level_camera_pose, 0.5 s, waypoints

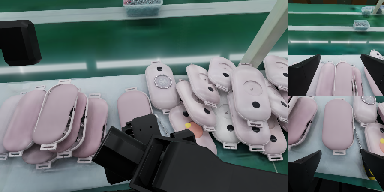R 1 473 147, -12 85 52, 97 -3 26, 86. L -256 257 268, -4 63 78, 100 -2 7, 86. Camera 536, -1 85 52, 100 1 0
R500618287488585552597497526086 L436564317496563578600498507086

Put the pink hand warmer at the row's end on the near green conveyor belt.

R498629291488586550597498526086
